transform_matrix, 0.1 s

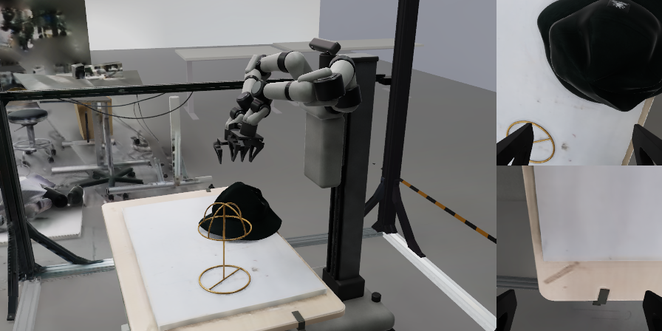R 306 -180 193, 2 0 -100, 100 0 2, 89. L 348 79 290, 21 -4 -98, -96 -17 -20, 69. Camera 906 1706 891, -32 -88 -34, -94 34 0
right matrix: -0.002 1.000 0.019 0.306 1.000 0.002 0.000 -0.180 0.000 0.019 -1.000 0.193; gripper: 0.089
left matrix: 0.156 -0.965 0.211 0.348 -0.985 -0.168 -0.039 0.079 0.073 -0.202 -0.977 0.290; gripper: 0.069

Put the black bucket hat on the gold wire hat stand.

left matrix: 0.155 -0.967 0.201 0.350 -0.986 -0.165 -0.034 0.080 0.066 -0.193 -0.979 0.252; gripper: 0.070
